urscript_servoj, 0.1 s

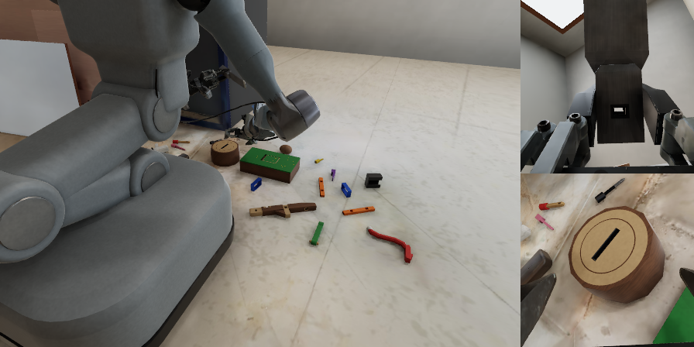R joints -63 51 -8 90 44 -23 -19, 382 -62 123, 38 67 -64, 58 -71 -41, 101. L joints 6 -49 89 -76 32 31 -65, 525 37 372, 61 -74 29, 55 13 -83, 33. Camera -670 -640 755, 76 33 -56, 40 -92 0
servoj([-1.1081, 0.8923, -0.1364, 1.5714, 0.7692, -0.4015, -0.3251]) # right
rq_move(0) # right
servoj([0.0976, -0.8628, 1.5456, -1.3336, 0.5620, 0.5471, -1.1367]) # left
rq_move(172) # left

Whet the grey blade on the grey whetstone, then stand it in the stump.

servoj([0.0443, -0.8878, 1.5963, -1.3060, 0.6710, 0.5763, -1.1220]) # left
rq_move(255) # left
